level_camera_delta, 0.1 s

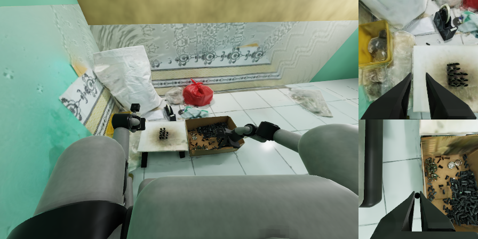R 231 557 334, -46 89 0, -2 -1 100, 11. L -231 514 448, -3 79 62, 100 1 3, 30. Base. Camera 732, 0 72 69, 100 0 0

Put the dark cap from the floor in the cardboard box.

R500500500500500500489 L500500500500500500499 B510501500
